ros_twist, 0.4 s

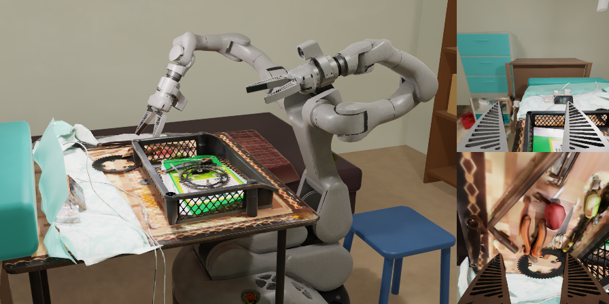R 509 -307 73, 51 17 -85, -28 96 2, 119. L 303 290 361, 97 1 -25, 1 -100 -1, 119. Camera 879 1625 720, -32 -88 -34, -94 34 0

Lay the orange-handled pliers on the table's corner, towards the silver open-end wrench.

right_twist: {linear: {x: 0.000, y: 0.002, z: -0.053}, angular: {x: -0.01, y: 0.00, z: 0.01}}
right_gripper: {position: 0.078}
left_twist: {linear: {x: 0.000, y: 0.000, z: 0.000}, angular: {x: 0.00, y: 0.00, z: 0.00}}
left_gripper: {position: 0.119}
